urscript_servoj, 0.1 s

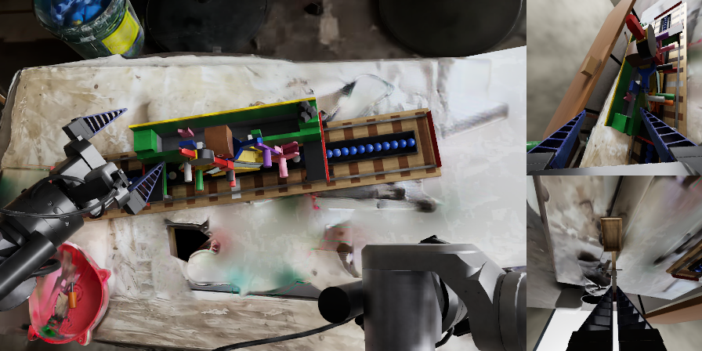R joints -45 -71 91 -128 -25 82 -112, 201 -360 88, 13 -34 -93, 93 38 -1, 8. L joints -6 48 -42 -106 -29 12 70, 401 122 145, 74 -53 -41, -65 -40 -64, 102. Camera 142 -205 855, 26 17 -95, 3 -99 -17
servoj([-0.7776, -1.2352, 1.5890, -2.2338, -0.4297, 1.4352, -1.9622]) # right
rq_move(236) # right
servoj([-0.1020, 0.8373, -0.7259, -1.8474, -0.5097, 0.2035, 1.2281]) # left
rq_move(3) # left

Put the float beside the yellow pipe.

servoj([-0.8070, -1.2980, 1.5691, -2.3314, -0.4671, 1.4723, -1.9670]) # right
rq_move(255) # right
rq_move(0) # left
